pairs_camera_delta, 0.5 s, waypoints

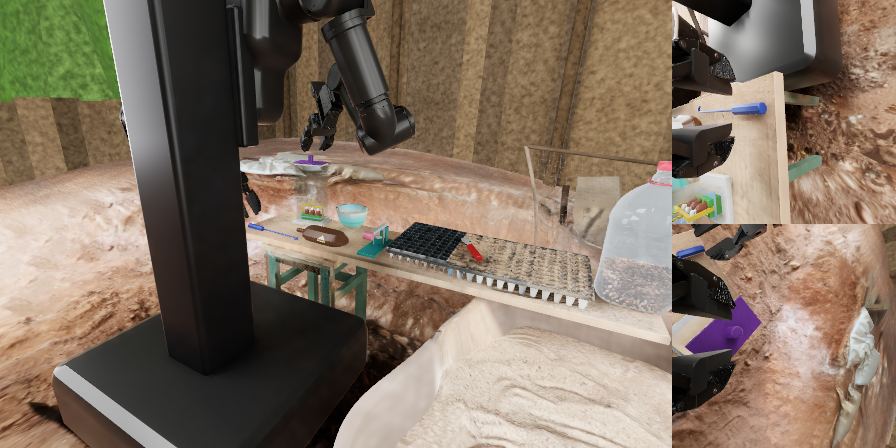R -79 -272 1278, -26 37 89, 94 -11 32, 37. L -314 -39 1318, 46 88 -6, 60 -26 76, 35. Camera 447, 0 -95 -32

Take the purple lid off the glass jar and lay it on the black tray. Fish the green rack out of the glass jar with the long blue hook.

R: position x=-13 y=+27 z=+33 rotation rx=-0.3 ry=-1.1 rz=-0.3 grip=-1 | L: position x=+12 y=+43 z=+3 rotation rx=+0.0 ry=-0.9 rz=-0.3 grip=-1
